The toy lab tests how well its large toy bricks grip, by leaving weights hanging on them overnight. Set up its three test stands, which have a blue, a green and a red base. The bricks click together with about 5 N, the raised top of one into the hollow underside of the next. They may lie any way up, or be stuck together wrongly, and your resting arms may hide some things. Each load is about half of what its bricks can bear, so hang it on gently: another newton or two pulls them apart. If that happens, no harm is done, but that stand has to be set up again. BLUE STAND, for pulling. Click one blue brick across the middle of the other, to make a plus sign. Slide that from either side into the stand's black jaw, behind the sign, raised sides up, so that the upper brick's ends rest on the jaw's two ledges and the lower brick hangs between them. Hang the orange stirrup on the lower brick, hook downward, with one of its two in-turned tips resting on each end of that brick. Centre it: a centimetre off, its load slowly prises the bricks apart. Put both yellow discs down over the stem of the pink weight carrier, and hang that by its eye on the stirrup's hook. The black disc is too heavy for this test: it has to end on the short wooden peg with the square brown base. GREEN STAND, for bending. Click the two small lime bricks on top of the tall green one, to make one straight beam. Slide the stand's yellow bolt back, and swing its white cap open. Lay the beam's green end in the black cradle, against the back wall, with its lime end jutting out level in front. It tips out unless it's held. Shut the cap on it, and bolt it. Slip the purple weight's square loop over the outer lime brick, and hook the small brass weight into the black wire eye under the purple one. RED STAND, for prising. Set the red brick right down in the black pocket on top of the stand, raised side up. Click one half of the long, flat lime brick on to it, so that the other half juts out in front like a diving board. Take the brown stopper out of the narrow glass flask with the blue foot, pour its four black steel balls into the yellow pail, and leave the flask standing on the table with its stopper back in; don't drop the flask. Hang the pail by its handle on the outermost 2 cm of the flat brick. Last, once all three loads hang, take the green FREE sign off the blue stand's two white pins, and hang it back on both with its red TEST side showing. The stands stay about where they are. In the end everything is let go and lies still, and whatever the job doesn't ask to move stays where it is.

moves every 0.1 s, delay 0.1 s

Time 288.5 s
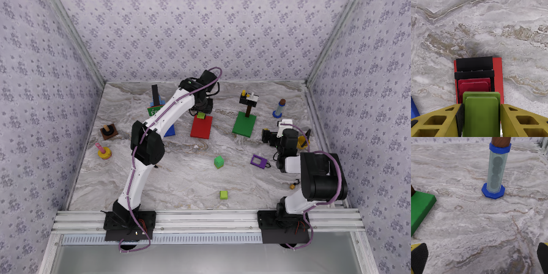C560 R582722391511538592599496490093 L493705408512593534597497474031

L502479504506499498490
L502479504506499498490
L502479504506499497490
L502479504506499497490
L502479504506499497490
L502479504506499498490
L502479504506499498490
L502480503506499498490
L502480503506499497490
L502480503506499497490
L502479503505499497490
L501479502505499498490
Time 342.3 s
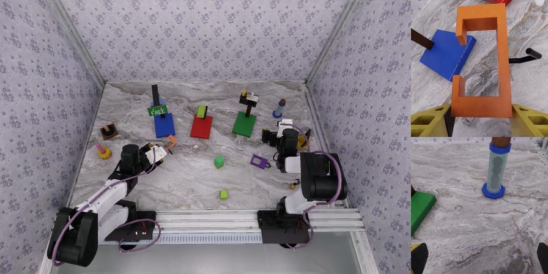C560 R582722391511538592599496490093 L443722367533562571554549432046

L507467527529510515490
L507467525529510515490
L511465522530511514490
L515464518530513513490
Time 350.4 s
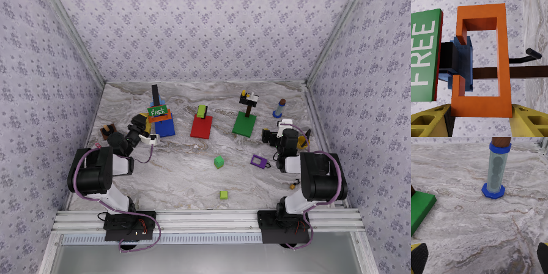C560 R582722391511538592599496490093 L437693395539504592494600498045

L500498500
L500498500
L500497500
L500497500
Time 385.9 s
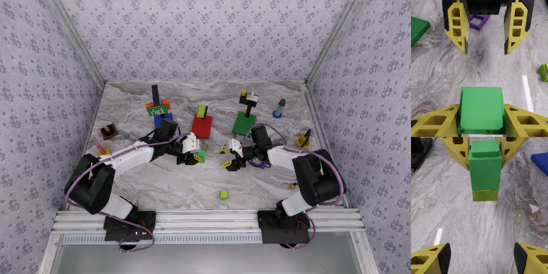C560 R513718351406535500500500600053 L494712355579561497498498400031

R490495497498496504500
R490496499498498503500
R488496500498499502500
R489497502
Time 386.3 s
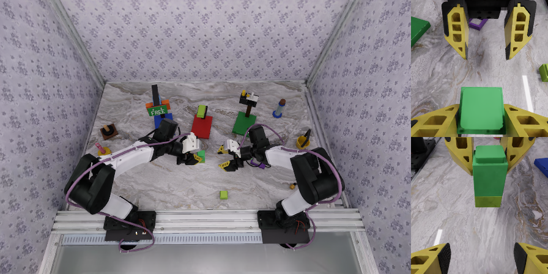C560 R511717352406533499499499600053 L494712355579561497498498400031

R492499502
R495500503
R496499502
R496499501
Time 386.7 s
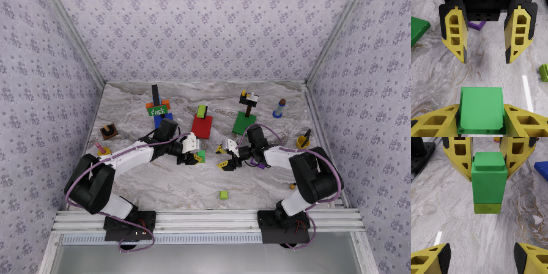C560 R510717352405532499499499600053 L494712355579561497498498400031

R497500501
R497500500
R497500500
R497500500
R497500500
R497500500
R497500500
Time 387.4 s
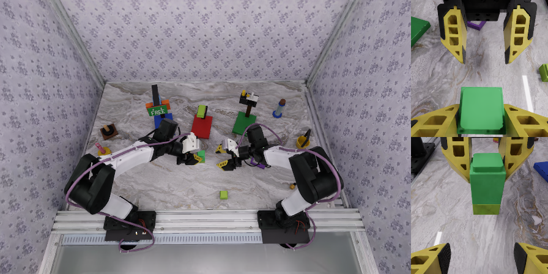C560 R510717352405532499499499600053 L494712355579561497498498400031

hold
hold
hold
hold
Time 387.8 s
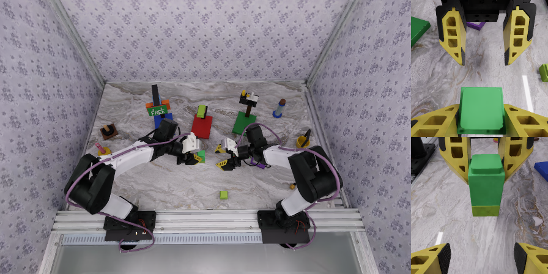C560 R509717352405532499499500600053 L494712355579561497498498400031

R492502500
R483504501500500501500
R478505503
R479504506502502502500
R486501508503503502500
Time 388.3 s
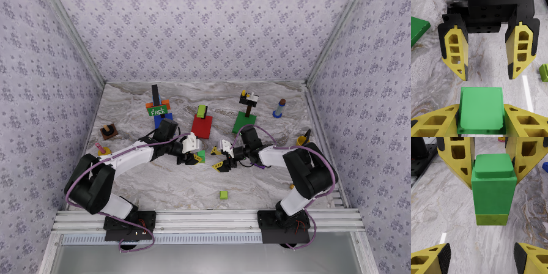C560 R504719351405532496497503600053 L494712355579561497498498400031

R489499508503503502500
R490500507503503502500
R490501505502502501500
R493501504502502501500
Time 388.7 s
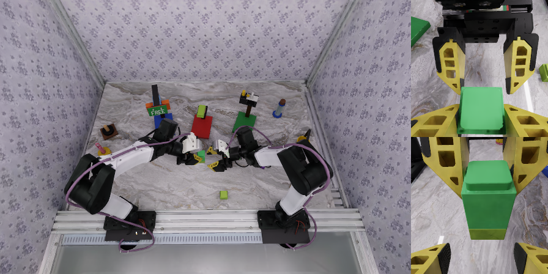C560 R500720352405531497498502600053 L494712355579561497498498400031

R494501505502502501500
R493501505503502501500
R492502504502502501500
R492501504502502501500
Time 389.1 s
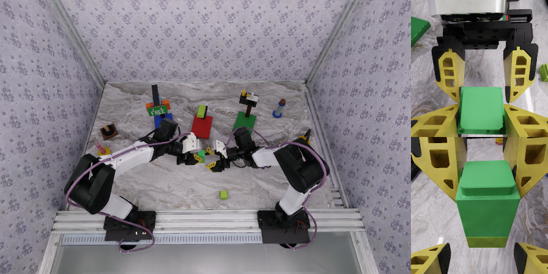C560 R498721352405531498498502600053 L494712355579561497498498400031

R495500504502502501500
R497499505502502501500
R499499505503502500500
R499499504
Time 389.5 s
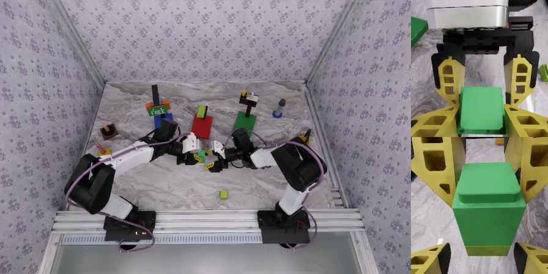C560 R496721352405530498499502600053 L494712355579561497498498400031

R500499503
R500499503
R500499503
R500499503
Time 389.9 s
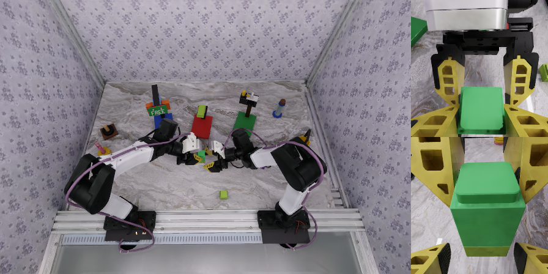C560 R496722352405531499499501600053 L494712355579561497498498400031

R500499503
R500499503
R500499503
R500499503
R500499502
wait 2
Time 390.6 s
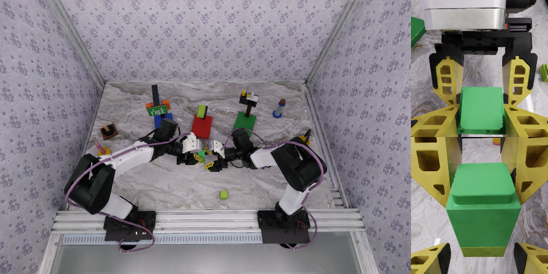C560 R496721353405531500500500600053 L494712355579561497498498400031

hold
R500499500500500501467
R500499500500500500467
R500500500500500500483
R500500499500500500490
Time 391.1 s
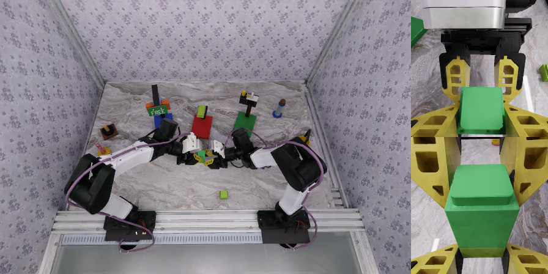C560 R496721353405530500500499600031 L494712355579561497498498400031

R501500499500500500490
R501500499500500500490
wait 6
L501491503503500498490
L503482506507500495490
L503482504513500496490
L503482503519499496490
L503480502525499497490
L503481502528499498490
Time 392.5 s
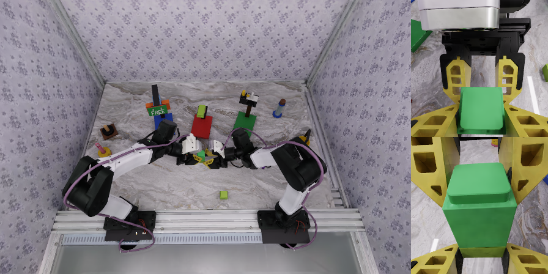C560 R496721353405530500500499600031 L494711355580560503499507400031

R501501499 L503481502529500498490
R501502499 L504481502529500498490
R501502499 L504481502527499498490
R501501499 L503482503525499498490
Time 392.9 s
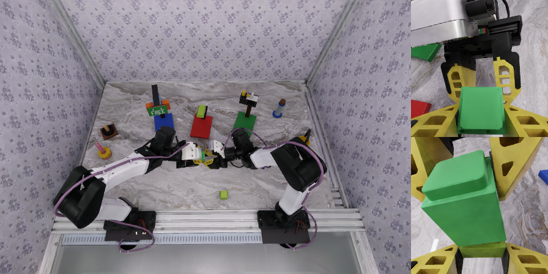C560 R495721353405530500500499600031 L495709353580558515498529404031

R501502499 L501482506521498498490
R501502499 L500482508517497498490
R501501499 L500479509512498497490
R501501499 L500477509508500497490
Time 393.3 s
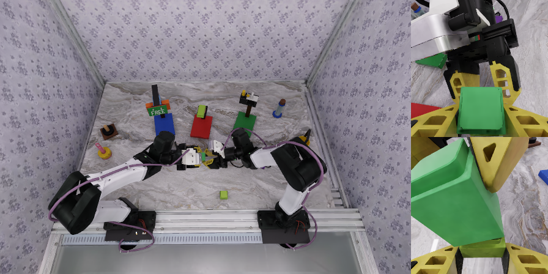C560 R495721353405530500500499600031 L495707354580555522498540408031

R501502499 L498476507505500497490
R501502499 L497474506504500497490
R501501499 L492471506500500497490
R501501499 L488470506498501497490
